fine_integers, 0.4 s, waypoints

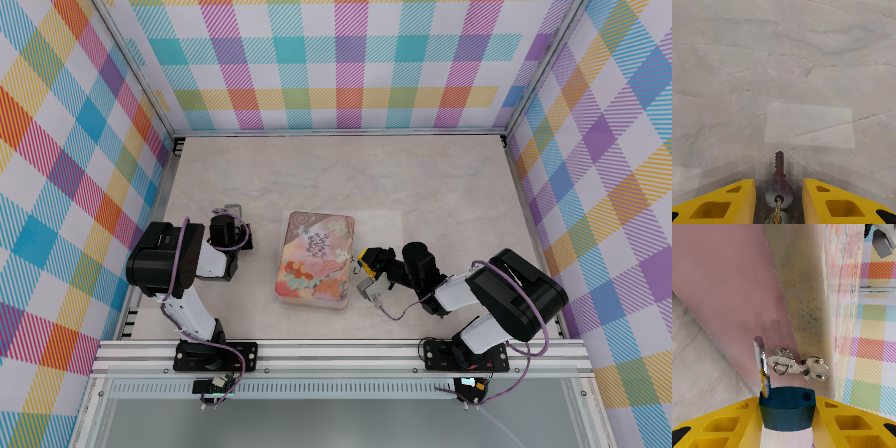R 233 -63 69, 48 78 -40, 25 32 91, 24. L 369 301 14, 81 6 -58, 8 -100 0, 24. Camera -167 -3 959, 50 1 -87, 0 -100 -1
23316,-6268,6925,7067,23196,15276,2435,36870,30124,1399,-27567,-1058,-14231,2364

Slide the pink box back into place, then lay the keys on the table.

22915,-8029,8620,7582,23235,15414,1304,36822,30134,1701,-27487,-1062,-14390,3482
